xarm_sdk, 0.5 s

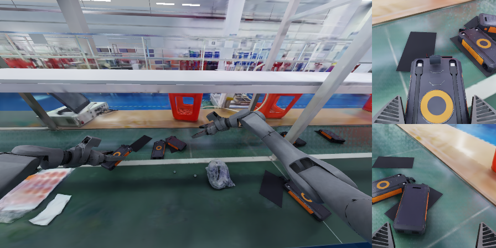R 659 -69 157, 41 67 -62, 87 -50 4, 119. L 480 440 108, 64 -26 -72, -38 -92 -1, 96. Base. Camera 49 24 639, 83 -1 -56, -1 -100 2
right.set_servo_cartesian([659.2, -68.7, 157.2, 176.6, -51.8, 62.8])
right.set_gripper_position(841)
left.set_servo_cartesian([479.5, 440.4, 108.1, -178.9, -43.8, -23.4])
left.set_gripper_position(681)
base.move(0.0, 0.0, 0.0)

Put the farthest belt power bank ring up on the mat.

right.set_servo_cartesian([648.6, 27.3, 110.0, 178.7, -52.0, 57.9])
right.set_gripper_position(849)
left.set_servo_cartesian([362.3, 447.4, 80.7, -180.3, -42.0, -16.1])
left.set_gripper_position(389)
base.move(0.0, 0.0, 0.1)
